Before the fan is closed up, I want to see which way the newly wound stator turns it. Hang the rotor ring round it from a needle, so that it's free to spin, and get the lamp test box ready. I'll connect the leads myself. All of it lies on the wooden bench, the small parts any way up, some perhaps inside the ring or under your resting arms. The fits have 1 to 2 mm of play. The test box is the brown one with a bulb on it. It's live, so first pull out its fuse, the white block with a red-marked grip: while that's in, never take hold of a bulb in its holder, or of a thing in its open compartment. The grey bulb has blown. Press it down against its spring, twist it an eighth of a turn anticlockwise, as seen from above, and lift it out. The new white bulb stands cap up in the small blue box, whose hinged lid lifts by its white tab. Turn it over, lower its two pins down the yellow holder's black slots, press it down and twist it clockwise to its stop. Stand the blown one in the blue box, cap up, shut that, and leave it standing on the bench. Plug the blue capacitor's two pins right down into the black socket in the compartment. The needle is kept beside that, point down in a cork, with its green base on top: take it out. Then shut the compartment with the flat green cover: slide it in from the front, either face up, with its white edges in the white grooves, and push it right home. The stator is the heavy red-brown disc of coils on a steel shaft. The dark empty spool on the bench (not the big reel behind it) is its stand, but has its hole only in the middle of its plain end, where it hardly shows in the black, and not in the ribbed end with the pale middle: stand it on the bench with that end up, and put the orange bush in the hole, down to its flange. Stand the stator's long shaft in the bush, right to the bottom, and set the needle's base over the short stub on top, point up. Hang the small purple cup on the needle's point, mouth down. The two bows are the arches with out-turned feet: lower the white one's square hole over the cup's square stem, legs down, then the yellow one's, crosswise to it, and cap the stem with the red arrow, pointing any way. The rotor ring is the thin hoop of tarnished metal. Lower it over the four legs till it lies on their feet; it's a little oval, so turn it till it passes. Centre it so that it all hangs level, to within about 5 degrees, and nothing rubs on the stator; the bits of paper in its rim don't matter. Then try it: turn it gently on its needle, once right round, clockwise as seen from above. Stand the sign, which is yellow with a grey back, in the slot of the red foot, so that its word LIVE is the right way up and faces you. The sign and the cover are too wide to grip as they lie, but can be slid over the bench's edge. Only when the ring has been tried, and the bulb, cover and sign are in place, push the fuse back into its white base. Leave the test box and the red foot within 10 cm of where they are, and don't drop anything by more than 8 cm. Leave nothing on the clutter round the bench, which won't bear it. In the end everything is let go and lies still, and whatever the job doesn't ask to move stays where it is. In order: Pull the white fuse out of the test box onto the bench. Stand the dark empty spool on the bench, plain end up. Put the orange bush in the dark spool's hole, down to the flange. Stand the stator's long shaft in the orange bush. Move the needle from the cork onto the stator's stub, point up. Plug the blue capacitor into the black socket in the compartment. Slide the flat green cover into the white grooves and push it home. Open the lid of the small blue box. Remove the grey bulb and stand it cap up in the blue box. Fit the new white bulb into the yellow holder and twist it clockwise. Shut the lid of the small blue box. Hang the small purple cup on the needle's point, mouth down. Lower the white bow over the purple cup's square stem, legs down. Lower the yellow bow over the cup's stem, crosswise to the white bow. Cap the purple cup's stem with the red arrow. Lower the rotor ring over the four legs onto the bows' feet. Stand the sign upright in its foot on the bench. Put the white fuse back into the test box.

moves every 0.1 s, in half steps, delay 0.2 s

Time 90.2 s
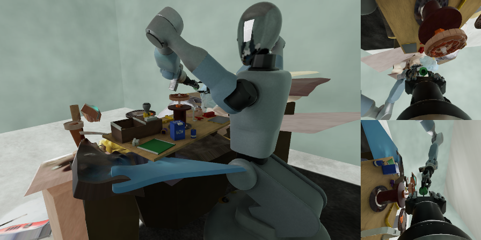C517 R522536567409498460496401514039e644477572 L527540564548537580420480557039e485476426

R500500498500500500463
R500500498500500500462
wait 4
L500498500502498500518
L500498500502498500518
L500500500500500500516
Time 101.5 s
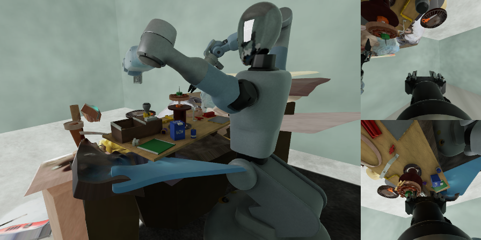C517 R515551538440579483526499403056e637453542 L454504552501499600401489501055e482490397

R522560449497480508500
R519564453497482506500
R518566457499482506500
R518568459499482504500
R519568461500484502500
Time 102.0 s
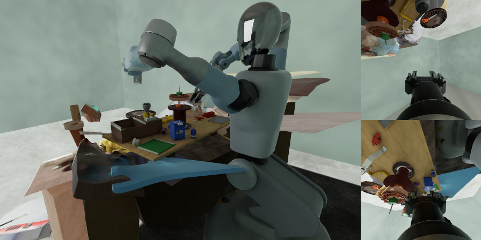C517 R519563528437573473540501409056e638457550 L454504552501499600401489501055e482490397

R519568463500484500500
R517566462500484502500
R514560466500484502500e466524542
R515552472498488500500e471524537
R510538477498490502500
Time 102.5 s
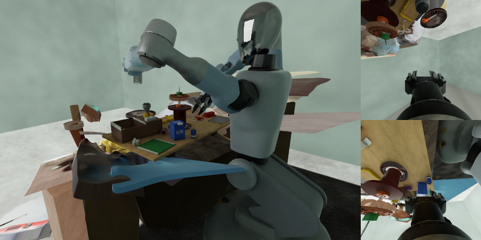C517 R524580520440572464554503416056e630461558 L454504552501499600401489501055e482490397

R507526483498494500500
R506522487498496500500
R505520487500494502500
R506522487
R506518491500496500500
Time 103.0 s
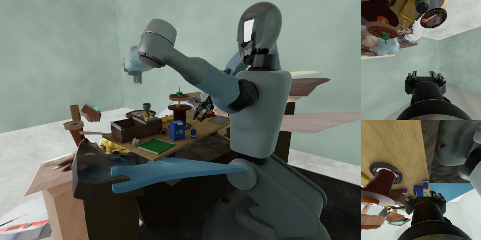C517 R525586516441571461558503419056e625464563 L454504552501499600401489501055e482490397

R505514493
R503512494
R503512492500496500500
R506512491
R503512492
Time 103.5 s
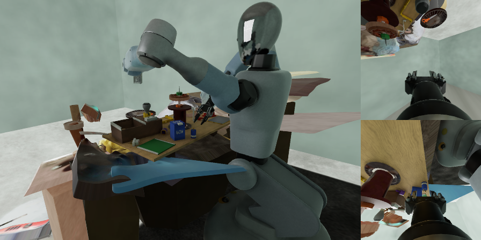C517 R526589515442570459560504420056e622466565 L454504552501499600401489501055e482490397

R503508496
R503504496
hold
hold
R496510491498498500500
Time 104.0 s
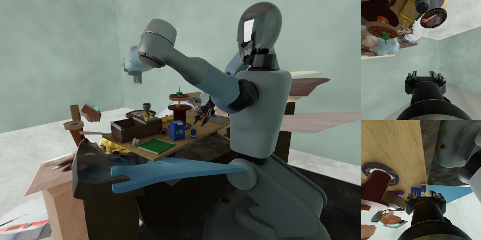C517 R526591514442570459561503421056e619467566 L454504552501499600401489501055e482490397

R487520483498496500500
R479528480
R479528480
R483526483
R484520487
R486516489
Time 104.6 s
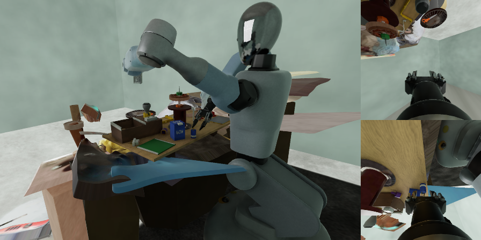C517 R522597510443570457562503422056e611469568 L454504552501499600401489501055e482490397

R490512490
R491510492
R493506495
R492506497
R492506497
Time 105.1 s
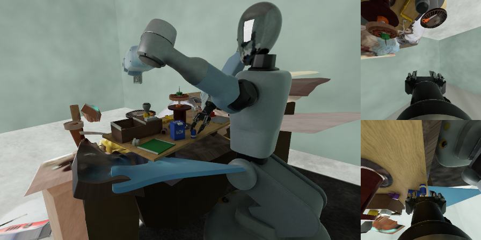C517 R520600508443570457562503422056e605471569 L454504552501499600401489501055e482490397

R493508495
R493506495
R494504497
R496500499
hold
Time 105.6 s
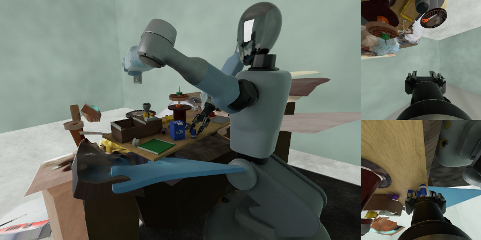C517 R519601507443570457562503422056e603472569 L454504552501499600401489501055e482490397

R498500500500498502460
R498500500500498502460
R500502500500500500460
R500500500500500500472
R500500500500500500471
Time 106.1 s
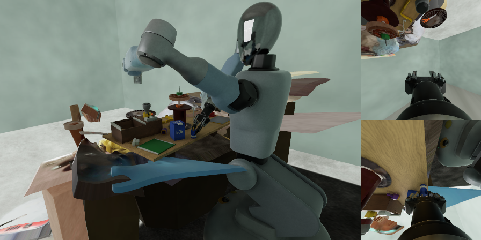C517 R518601507443570457562503422030e603472569 L454504552501499600401489501055e482490397

R500500500500500500471
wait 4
R500484500
R500468500
R498446502498500502490
R499436504495500503490
R496432520484504511490
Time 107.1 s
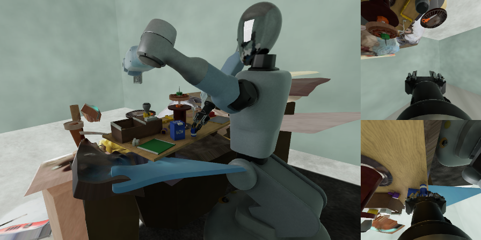C517 R519594507443570456562502422030e610472570 L454504552501499600401489501055e482490397

R498436534473508515490
R497442546469510515490
R496440546468510517490
R495440548466510516490e579556537
R497442548466510516490
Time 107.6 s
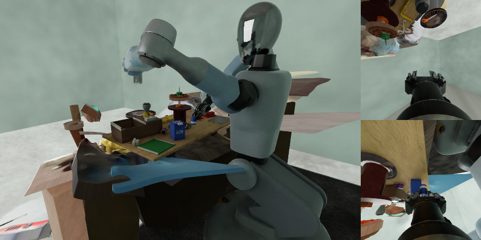C517 R519577515433549444558489420030e628478575 L454504552501499600401489501055e482490397

R495442550466512516490
R497442548467510514490
R499442547466510516490
R497444548468510517490
R499444547467510514490 L518502501503506507500
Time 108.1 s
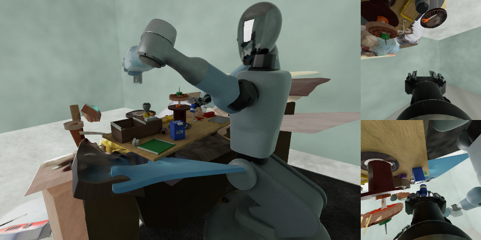C517 R518561525424523440555473421030e643490581 L454504552501499600401489501055e482490397

R497442548466510516490 L538504503503512515500
R499444547468510517490 L560510505502520521500
R500446545469510515490 L572512505503526525500
R499464528482506509490 L548510505501516516500
R499466528482504511490 L546508504503514517500
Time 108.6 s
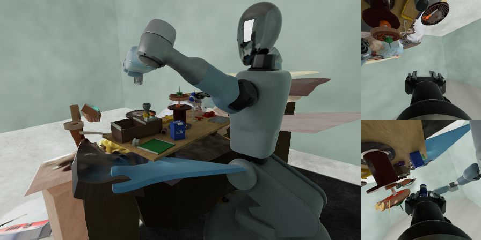C517 R518546537417494444553457427030e651501584 L465505552514497599404474513055e482490398

R500450535473506515490 L566508506503522525500
R501470529480506509490e515532505 L552510506501518516500
R501468527480506509490e514530503 L546506504503516517500
R499452536473508513490 L562508503506520523500
R499466526482506509490 L550506505503516517500e488516508
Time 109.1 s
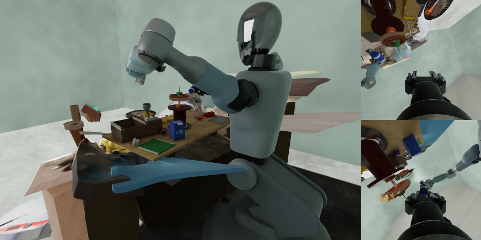C517 R518536544416477450554448433030e653508585 L476507552529497596413458525055e481490401

R501468527482504509490 L552508506503516517500e484522507
R502452535473506513490 L562508503506520523500
R501468527482506509490 L550506503503516517500
R502466525482506509490 L552506504503516517500
R502452533473506513490 L562510503506520523500e485520516
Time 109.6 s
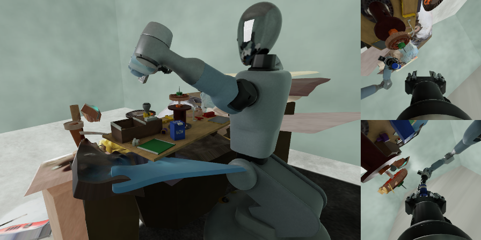C517 R519525553417461461555441441030e654513586 L490510553544500590426443536055e478491404

R502466523480504510490 L552508506505516517500e480530510
R501474516484504507490e502518502 L542502504504514513500
R501470518482504509490e502518502 L542506502503514515500
R501470518484504509490 L542502504503512515500e488516512
R501478514489504506490 L534504502504510513500e484528507
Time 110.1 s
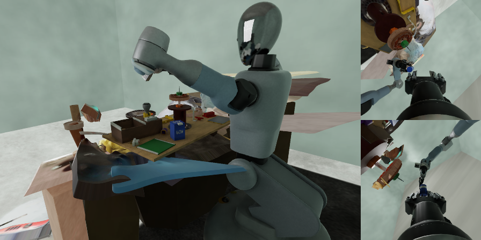C517 R519516561419447474558436450030e654516587 L502512553555505583443430543055e476494407

R501484506493502505490 L524500500503508507500
R501486506493502503490 L520502502501506504500
R501488506493500503490 L518504501501506506500
R501488506493500503490 L518504501501506506500e487526504
R501492506493502503490 L516502501501504504500e485534503
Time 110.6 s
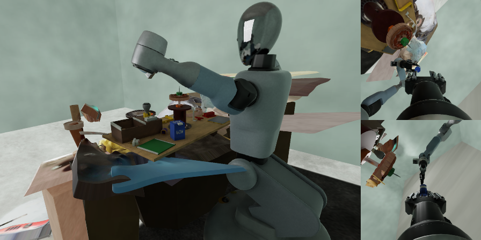C517 R519511564421442480560434454030e654517587 L507513553560508580451425544055e474497409

R499492504 L512498500502504502500
R500492502495500503490e504514501 L514502501501504504500
R499490504e504514501 L514502503501504504500
R501494504496502501490 L512502500e489524504
R502496502 L508502499e489524502
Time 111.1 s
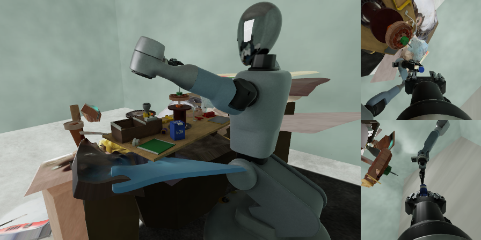C517 R519509566422439484561433457030e654519588 L510513554562510578456423545055e472501410

hold
hold
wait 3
L510504510
L517506517
L524508523500502502500
